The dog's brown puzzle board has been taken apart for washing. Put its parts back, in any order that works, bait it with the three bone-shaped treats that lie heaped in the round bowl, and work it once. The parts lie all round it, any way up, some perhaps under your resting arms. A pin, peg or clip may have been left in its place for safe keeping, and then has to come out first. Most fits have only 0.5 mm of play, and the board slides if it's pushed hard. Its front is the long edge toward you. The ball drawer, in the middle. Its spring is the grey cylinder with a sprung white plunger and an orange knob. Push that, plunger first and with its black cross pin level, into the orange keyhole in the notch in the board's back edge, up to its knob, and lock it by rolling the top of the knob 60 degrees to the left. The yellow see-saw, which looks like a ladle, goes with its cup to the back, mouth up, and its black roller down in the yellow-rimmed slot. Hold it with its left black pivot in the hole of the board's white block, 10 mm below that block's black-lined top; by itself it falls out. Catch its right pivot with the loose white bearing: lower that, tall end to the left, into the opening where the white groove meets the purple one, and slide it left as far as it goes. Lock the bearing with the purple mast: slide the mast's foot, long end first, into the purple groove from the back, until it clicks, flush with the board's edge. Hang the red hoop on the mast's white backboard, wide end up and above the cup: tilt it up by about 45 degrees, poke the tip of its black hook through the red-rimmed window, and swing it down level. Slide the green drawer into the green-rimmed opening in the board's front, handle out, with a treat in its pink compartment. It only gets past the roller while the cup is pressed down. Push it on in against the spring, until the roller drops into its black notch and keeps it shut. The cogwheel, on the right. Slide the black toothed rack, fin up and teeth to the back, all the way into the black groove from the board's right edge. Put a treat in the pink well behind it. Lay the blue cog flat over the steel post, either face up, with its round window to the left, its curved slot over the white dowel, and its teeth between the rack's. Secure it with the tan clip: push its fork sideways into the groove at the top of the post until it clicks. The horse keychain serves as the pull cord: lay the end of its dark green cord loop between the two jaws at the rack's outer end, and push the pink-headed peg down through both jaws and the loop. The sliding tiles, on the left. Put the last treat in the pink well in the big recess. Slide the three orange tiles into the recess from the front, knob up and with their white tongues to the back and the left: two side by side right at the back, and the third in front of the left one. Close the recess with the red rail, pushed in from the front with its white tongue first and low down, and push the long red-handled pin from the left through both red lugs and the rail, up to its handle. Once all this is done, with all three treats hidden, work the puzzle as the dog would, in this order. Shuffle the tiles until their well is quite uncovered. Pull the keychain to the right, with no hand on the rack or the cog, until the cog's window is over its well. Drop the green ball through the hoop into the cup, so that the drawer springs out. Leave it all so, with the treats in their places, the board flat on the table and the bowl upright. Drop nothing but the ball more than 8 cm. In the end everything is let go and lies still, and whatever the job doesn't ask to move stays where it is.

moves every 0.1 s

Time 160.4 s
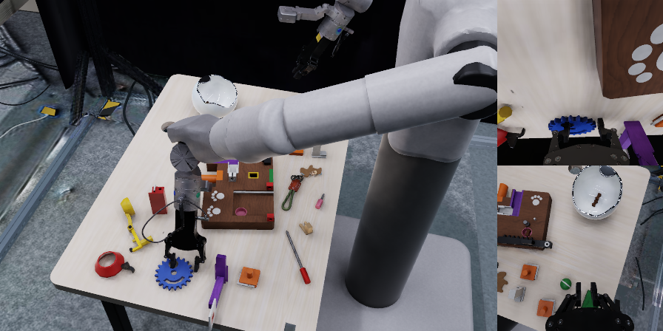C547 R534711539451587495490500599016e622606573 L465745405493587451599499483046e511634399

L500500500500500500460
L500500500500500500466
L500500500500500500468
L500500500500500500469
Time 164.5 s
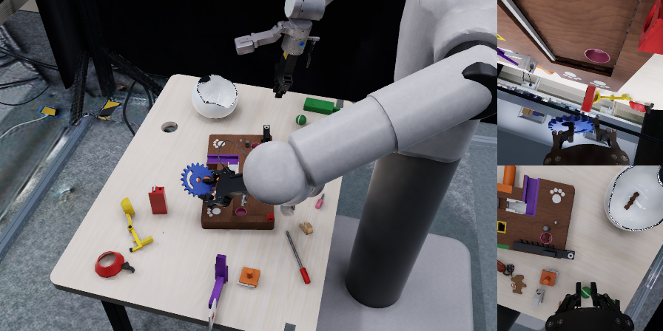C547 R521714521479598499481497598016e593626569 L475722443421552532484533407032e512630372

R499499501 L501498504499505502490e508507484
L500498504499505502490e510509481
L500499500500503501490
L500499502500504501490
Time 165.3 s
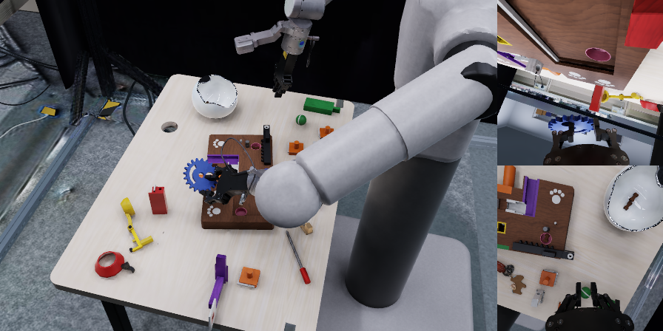C547 R520714521479598499482497598016e592626569 L476721445423550540474532409032e516632365

hold
L502496507499507502490
L504493514498515504490
L504493516497518504490
L503494515497518504490e505496487
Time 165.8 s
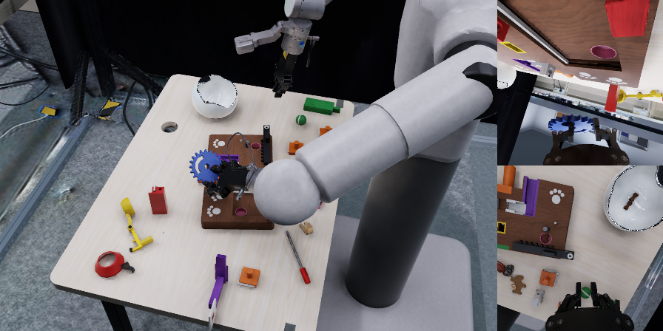C547 R520714521479598499482497598016e592626569 L478719451431548554454528416032e516630364

L503495515497518505490e507499486
L502498512497516504490
L503499514496517503490
Re496494501 L502498516495518504490
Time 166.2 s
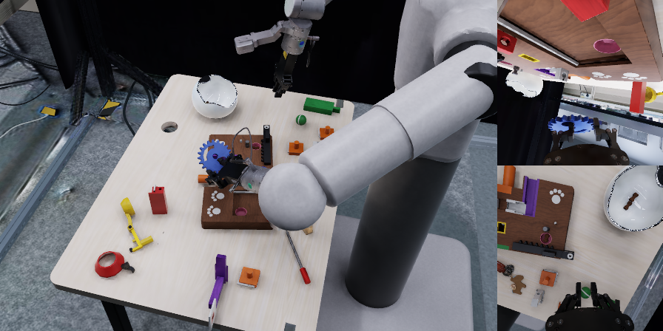C547 R520714521479598499482497598016e592626569 L481719457443548566435523428032e517628361

Re495494501 L502498516495518504490e500497498
R498498501 L503499517495518504490e501499498
R498498500 L502501515495516503490
L503504516495517503490
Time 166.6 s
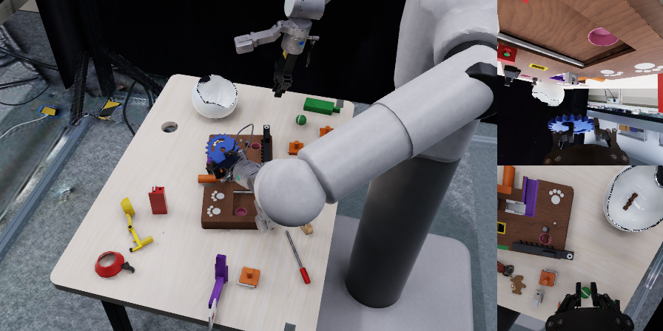C547 R520714521479598499482497598016e591624569 L483719464459551576417515446032e516627361

L503504519494517503490
L503506518493517503490
L504506519493518503490e494500515
L503507518492517503490e494502516
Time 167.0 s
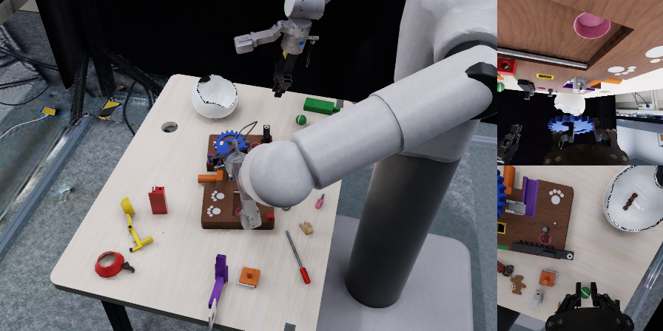C547 R520714521479598499482497598016e591624569 L487722472480559579405507471032e512625368

L502507519492516502490
L504507521492517502490
Re496495501 L503507521491516503490
Re496495501 L504508520490516503490
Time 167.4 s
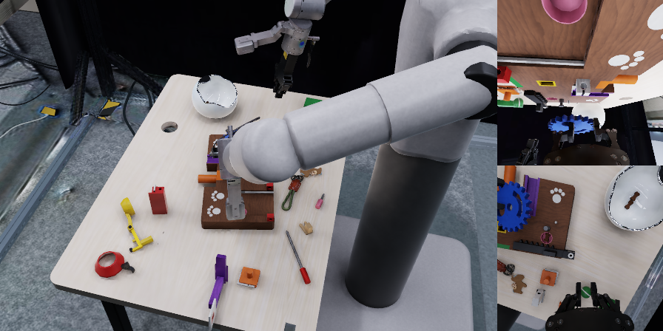C547 R521714521479598499482497598016e591624570 L489725479495566575401503490032e509624377

R498499501 L504508521490516503490
L503508521489515503490e496501533
L504507520489514503490e499502532
L503505519492511502490
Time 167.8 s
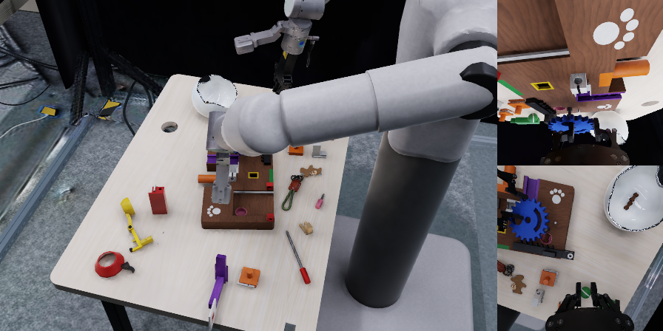C547 R520714521479598499481497598016e591623570 L492729487509578562401500514032e508624391

L503505515493509502490
L500503508496505501490
L500502507496504501490
L500503506496504501490
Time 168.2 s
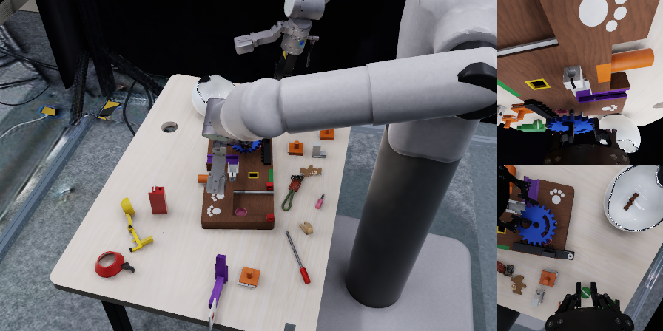C547 R520714521479598499482497598016e591623570 L493731490512582556402500521032e508624398

L501502508496504502490
L500502505496503502490
L500502505497503501490e502505506
L500502504497503501490e503507505
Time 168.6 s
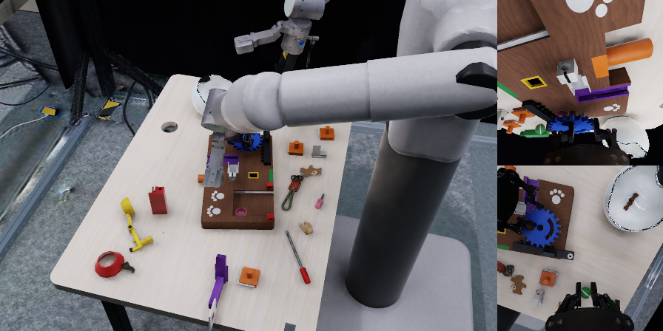C547 R520714521479598499482497598016e591623570 L494732492514585550404500527032e509624403

L501502506498502500490
Re497495501 L502501506498503500490
Re497495501 L499501503
L499500501
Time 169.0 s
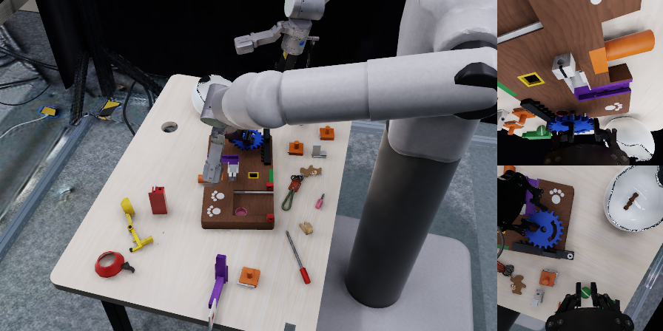C547 R520714521479598499482497598016e590622570 L494732494515586548404500530032e509625406

hold
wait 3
L499503500500499500490
L499505500499498499490
L500506499
